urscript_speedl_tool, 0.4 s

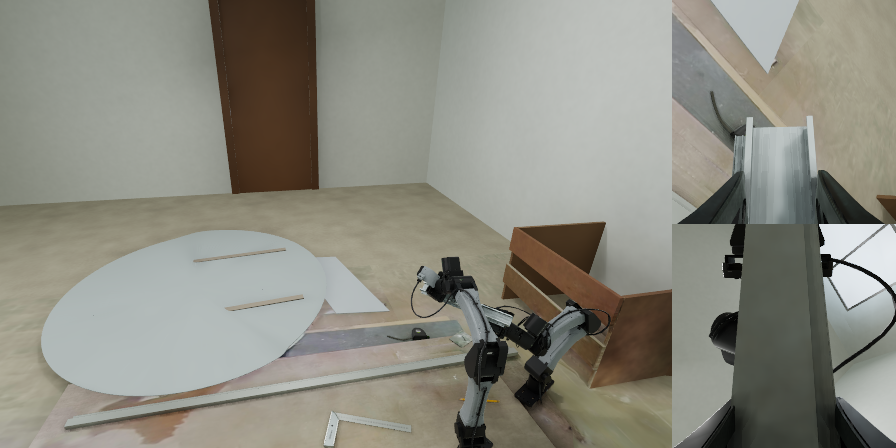R 531 799 1035, -83 -49 27, -55 60 -58, 44. L 375 791 1179, -21 58 78, 55 -59 59, 35. Camera 1242, 0 40 92, 100 0 0

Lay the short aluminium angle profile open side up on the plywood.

speedl(in_tool([-0.012, -0.002, -0.027, 0.04, -0.01, 0.13]), a=5) # right
rq_move(168) # right
speedl(in_tool([-0.023, -0.006, -0.017, 0.10, 0.00, 0.05]), a=5) # left
rq_move(190) # left
